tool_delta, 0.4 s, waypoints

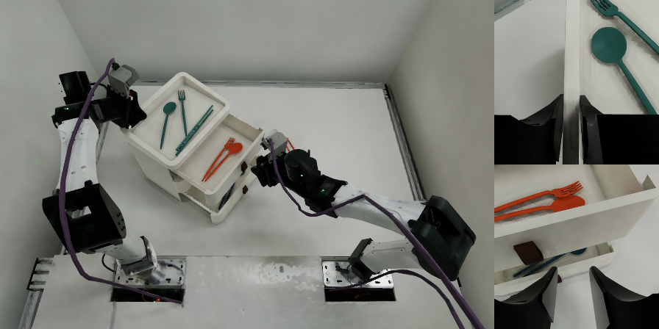R 51 786 452, -62 37 69, 75 3 66, 33. L -293 698 574, 49 52 70, 83 -2 -56, 16. Camera 964, 2 87 50, 100 -2 0

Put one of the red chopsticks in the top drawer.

R447614516474455512501 L500500500500500500484
